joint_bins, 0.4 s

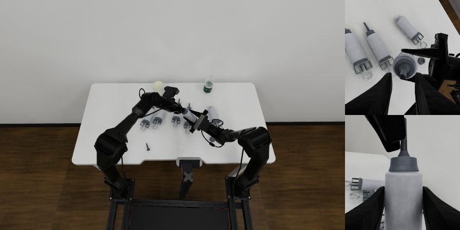R joints 27 104 -33 -26 -64 -10, 346 -46 195, 66 75 -8, 73 -61 31, 43. L joints -29 99 -86 -31 52 12, 341 -1 260, 21 -62 -76, -54 -72 44, 29. Camera -164 45 1079, 50 -1 -87, -1 -100 0

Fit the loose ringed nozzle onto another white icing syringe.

127 128 128 128 130 130 81 136 105 156 132 137 119 100
